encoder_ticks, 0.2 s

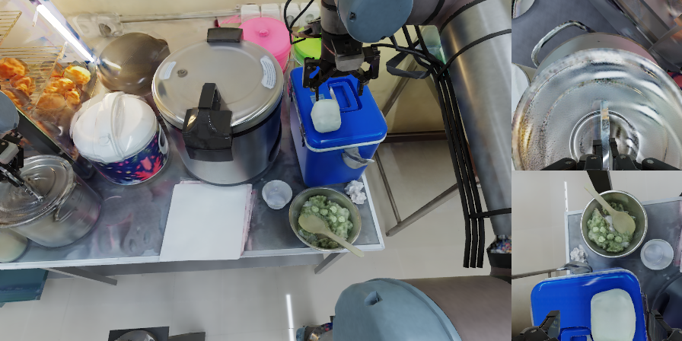R joints 89 -84 70 -74 -101 5, 516 -232 424, -4 -19 -98, 8 98 -19, 87. L joints 106 -87 95 -92 -89 150, 428 574 270, -10 -1 -99, 72 -69 -7, 9. Camera 76 -23 874, 49 -2 -87, -6 -100 -1
3062,1091,2849,1209,904,2106,87,3249,1059,3128,996,1038,3756,9

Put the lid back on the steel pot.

3062,1091,2849,1209,904,2106,88,3282,1099,3105,972,1040,3789,0
